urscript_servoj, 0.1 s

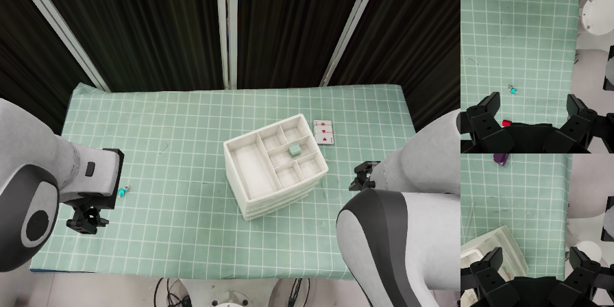R joints 1 -40 -1 -154 0 113 44, 328 -245 304, -2 0 -100, -100 -3 2, 85. L joints 0 -41 1 -154 -1 113 46, 330 254 311, 1 -2 -100, -100 -1 -1, 85. Camera 202 -8 875, 39 3 -92, 5 -100 -2
servoj([0.0172, -0.6983, -0.0099, -2.6832, -0.0005, 1.9649, 0.7692]) # right
rq_move(0) # right
servoj([0.0027, -0.7218, 0.0196, -2.6886, -0.0126, 1.9785, 0.8044]) # left
rq_move(0) # left

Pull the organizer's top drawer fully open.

servoj([0.0257, -0.7186, -0.0375, -2.7145, 0.0199, 2.0092, 0.7075]) # right
rq_move(120) # right
